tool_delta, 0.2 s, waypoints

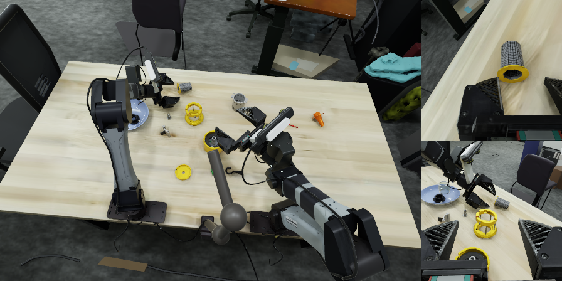R 75 629 444, -67 3 74, 73 -13 67, 92. L -146 803 728, 75 45 48, 37 31 -87, 70. Camera 846, 2 87 50, 100 -2 0

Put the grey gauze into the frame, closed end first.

R500500500500500500501 L500492509500502502499
